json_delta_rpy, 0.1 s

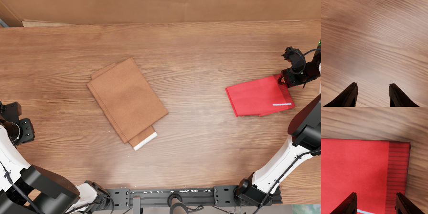R 415 -452 95, 20 10 -97, 28 -96 -4, 36. L 204 478 160, 11 12 -99, 36 -93 -7, 34. Camera 35 36 906, 33 0 -94, -2 -100 0

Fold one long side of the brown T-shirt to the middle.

{"right": {"position": {"x": 4.2, "y": 23.3, "z": -1.2}, "rotation": {"roll": 0.1, "pitch": 0.2, "yaw": 0.7}}, "left": {"grip": 0.39}}
